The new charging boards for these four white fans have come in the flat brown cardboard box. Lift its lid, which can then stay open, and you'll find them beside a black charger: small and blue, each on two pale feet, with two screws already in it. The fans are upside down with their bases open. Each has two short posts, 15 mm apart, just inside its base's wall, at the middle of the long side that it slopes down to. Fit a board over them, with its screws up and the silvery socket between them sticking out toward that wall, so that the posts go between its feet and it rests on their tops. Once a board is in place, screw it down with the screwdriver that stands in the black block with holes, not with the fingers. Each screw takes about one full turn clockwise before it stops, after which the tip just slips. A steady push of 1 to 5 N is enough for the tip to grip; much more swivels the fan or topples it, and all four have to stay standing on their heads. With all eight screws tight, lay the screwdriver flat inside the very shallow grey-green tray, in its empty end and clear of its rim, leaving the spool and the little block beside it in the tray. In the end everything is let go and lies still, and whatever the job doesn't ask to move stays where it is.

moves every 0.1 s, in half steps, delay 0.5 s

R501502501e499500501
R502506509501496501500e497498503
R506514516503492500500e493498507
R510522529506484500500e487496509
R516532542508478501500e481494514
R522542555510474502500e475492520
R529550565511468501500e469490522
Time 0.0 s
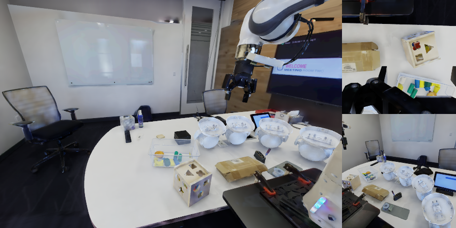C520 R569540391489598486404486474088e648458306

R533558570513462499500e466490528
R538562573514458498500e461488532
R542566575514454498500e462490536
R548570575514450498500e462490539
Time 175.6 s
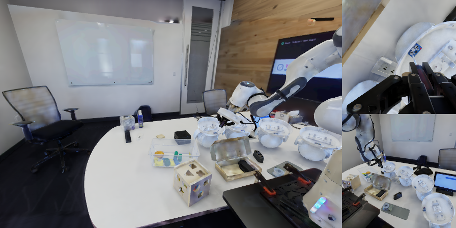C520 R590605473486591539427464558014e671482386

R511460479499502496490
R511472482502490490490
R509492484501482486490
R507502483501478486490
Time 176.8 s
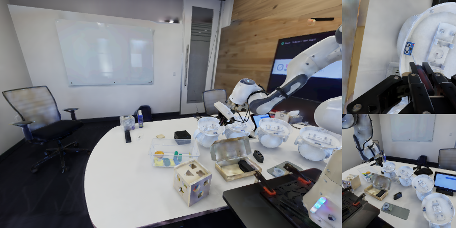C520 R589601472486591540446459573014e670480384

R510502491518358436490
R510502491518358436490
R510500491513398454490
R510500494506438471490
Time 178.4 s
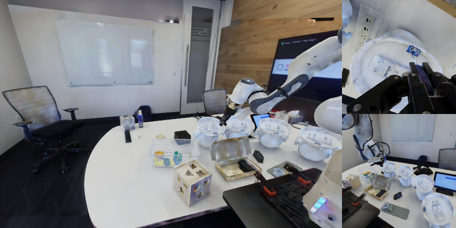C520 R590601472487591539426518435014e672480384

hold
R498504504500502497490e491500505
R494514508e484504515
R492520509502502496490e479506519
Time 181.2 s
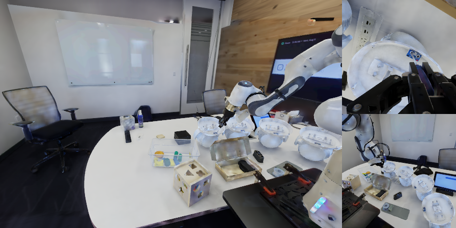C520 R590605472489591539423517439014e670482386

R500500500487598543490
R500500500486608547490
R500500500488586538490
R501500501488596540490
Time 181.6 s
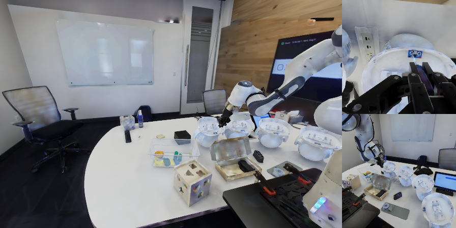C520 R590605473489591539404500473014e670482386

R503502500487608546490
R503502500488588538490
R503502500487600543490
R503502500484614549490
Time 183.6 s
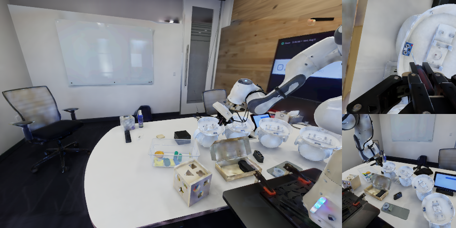C520 R588601473487591540443460572014e670481385

R509502489512388450490
R509500489508408458490
R509500489510400454490
R508500491508428466490
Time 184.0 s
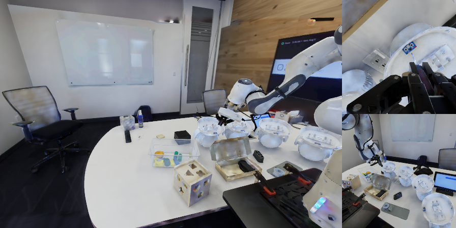C520 R588601473488591540406477524014e670481385

R508500491504452478490
R508500491501476489490
R508500491499488493490
R508500491498492494490
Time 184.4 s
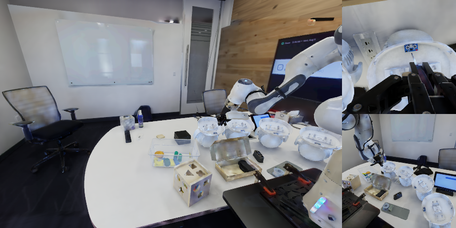C520 R588601473488591540402496480014e670481385

R509498492499494496490
R506498492
R505498490
R503498492
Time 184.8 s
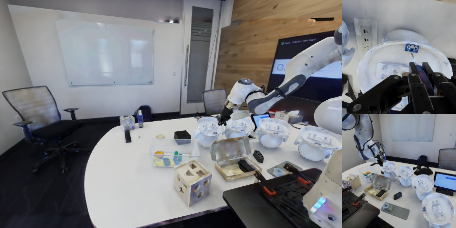C520 R588601473488591540409506459014e670481385

R502500493
hold
hold
hold
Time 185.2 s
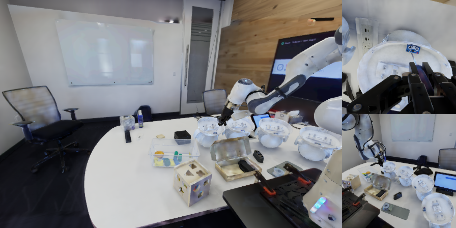C520 R589601473489591540411508456014e670481385

hold
hold
R510476494
R521454484
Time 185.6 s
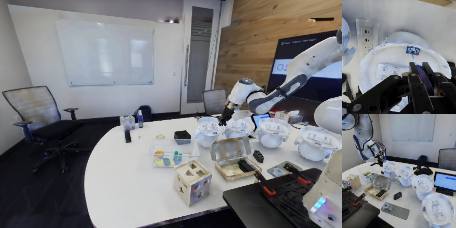C520 R589601472489591539411508456014e671481384

R535450485500504500490
R546458489502506496490
R547470493502506496490
R539478492502506496490
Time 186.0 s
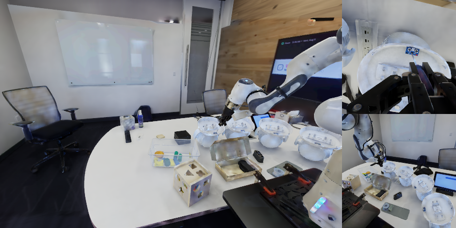C520 R589601471488591539411508456014e671480384

R530482495503506497490
R524484497503504497490
R523484499503504497490
R524482500503504497490
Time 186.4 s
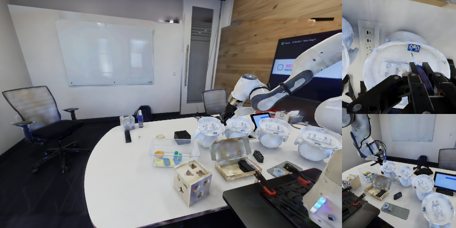C520 R592596470488592538410505457014e674478379

R523482501503504497490
R517484501
R511488501
R508490501
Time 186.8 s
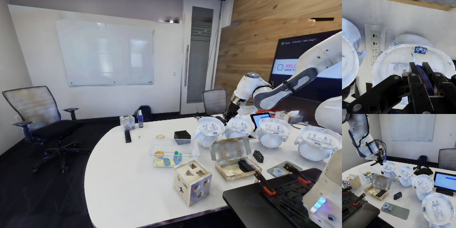C520 R597594469489592538409506460014e675476376

R507490502
R505490503
R505490503
R501492501
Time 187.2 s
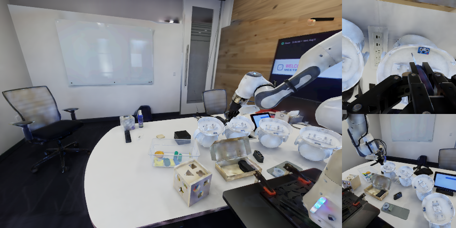C520 R599593469490592537408506461014e675475375

R500496500
hold
hold
R551510527501514504490e530518500
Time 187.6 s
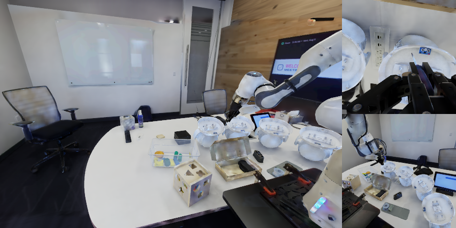C520 R599592469491592538408507461014e674474374

R670532574501542507490e592558496
R789562602501566510490e648598483
R744560586501554510490e638598490
R703570560498546513490e635610493
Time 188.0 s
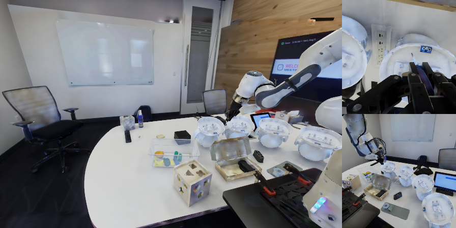C520 R600591469492592539408508461014e674472372

R593556533498526513490e593590506
R530540524498514507490
R496524520498508504490
R489518518
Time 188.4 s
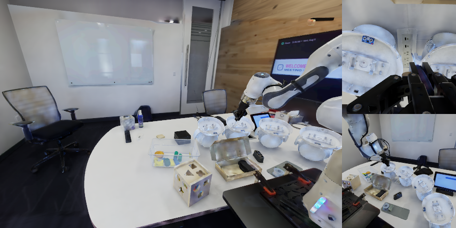C520 R632594479502591542402509484014e681476370

R492514515
R494514514
R494514514
R495512510
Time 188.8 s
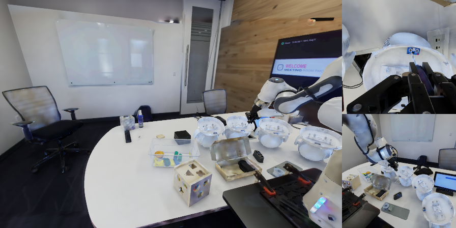C520 R645600481500591541400503494014e692483367

R500508506
R501504501
hold
R503500497
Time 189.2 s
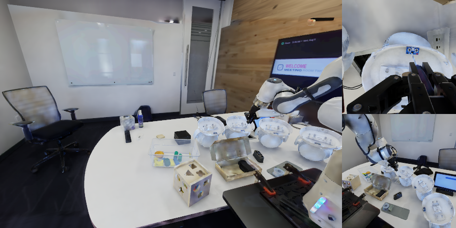C520 R644600482502591541400504495014e693485368

R504498496
R504498496
R504498496
R504498496
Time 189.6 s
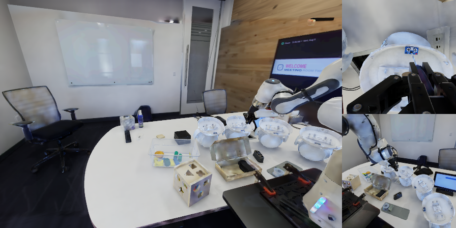C520 R644602484501591541400503496014e694487370

R504498496
R504498496
R502498496
R502498496
R499498496
R499498496
R495500494500486494490
R488500492499476490490
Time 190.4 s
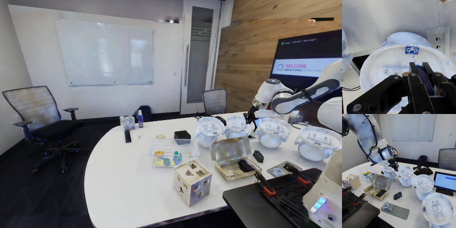C520 R644602484501591541400503496014e695488370

R486500494501474489490
R488500495499440474490
R490498498500406460490
R493498501499380448490
R494498502498368443490
R494498502498362440490
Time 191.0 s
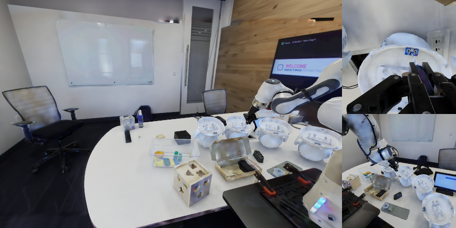C520 R644602483502592540401506490014e694487370

R494498502499360439490
R493498504498362440490
R493498504498398456490
R493498504498398456490
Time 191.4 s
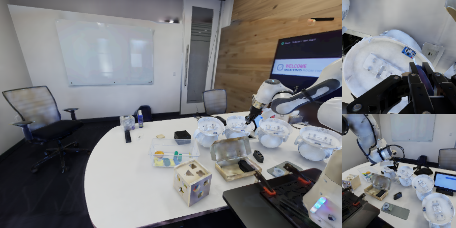C520 R643602482502591540418525448014e694487369

R493498504499390453490
R493498504498374446490
R491498502498368443490
R490498504498364440490
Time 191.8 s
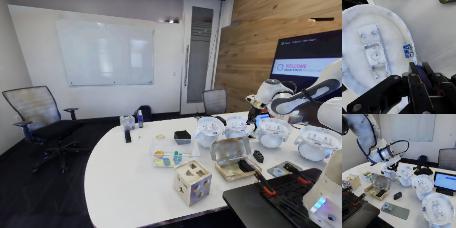C520 R643602482502591541479540411014e694487369

R490498504498362440490
R490498504497362439490
R490498504497362439490
R491498502497362439490
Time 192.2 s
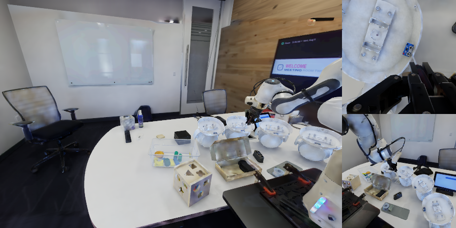C520 R644602482502591541542536417014e694487369

R491500502497362439490
R491500502497362439490
R490500501497402457490
R490500501497444476490
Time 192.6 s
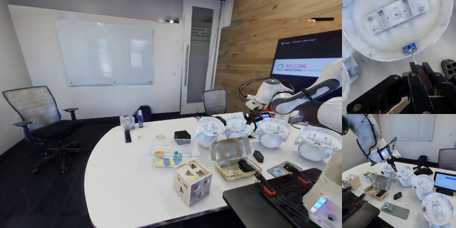C520 R644602482502591541594513468014e694487369

R490500501499474490490
R491500502499490496490
R491500502
R491500502
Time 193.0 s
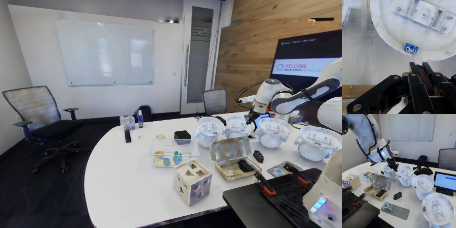C520 R644602483502591541592482535014e694487369

R491502502
R494502502
hold
hold
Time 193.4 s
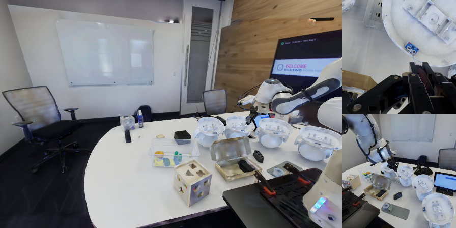C520 R643602483502591541583476551014e694486369

hold
hold
R500506506e494498508
R495512512e478494520
